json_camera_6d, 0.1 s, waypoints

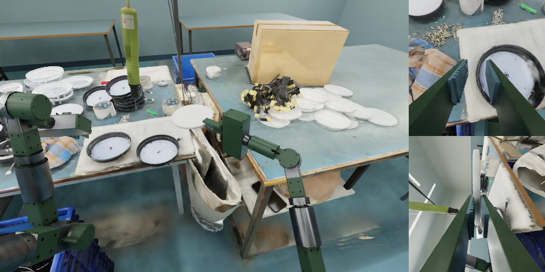R 11 -45 674, -76 -37 54, 8 77 64, 8. L -425 -4 671, -3 21 98, 100 -7 5, 26. Base. Head 0 40. Camera 522, 0 -77 -64
{"right": {"position": [0.011, -0.045, 0.674], "rotation": [0.647, -0.524, 0.554, 0.076, 0.767, 0.637], "gripper": 0.008}, "left": {"position": [-0.425, -0.004, 0.671], "rotation": [-0.083, -0.975, 0.206, 0.996, -0.074, 0.047], "gripper": 0.026}, "base": [0.000, 0.000, 0.000], "head": [0.000, 0.700]}

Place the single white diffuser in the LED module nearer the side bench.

{"right": {"position": [-0.043, -0.012, 0.663], "rotation": [0.647, -0.524, 0.554, 0.076, 0.767, 0.637], "gripper": 0.000}, "left": {"position": [-0.425, -0.004, 0.671], "rotation": [-0.083, -0.975, 0.204, 0.996, -0.074, 0.051], "gripper": 0.026}, "base": [0.000, 0.000, 0.001], "head": [0.000, 0.696]}
